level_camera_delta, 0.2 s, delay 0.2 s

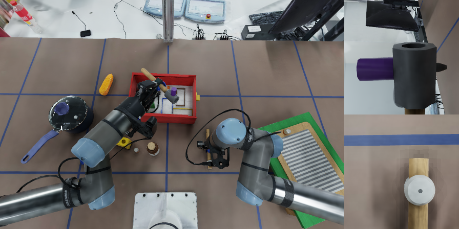R 184 771 127, 0 100 0, -100 0 2, 43. L -43 490 301, 55 21 81, -9 98 -19, 23. Camera 788, 1 93 36, 100 -1 0

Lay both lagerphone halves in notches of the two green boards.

R500500500500501500460 L500500500500500500477
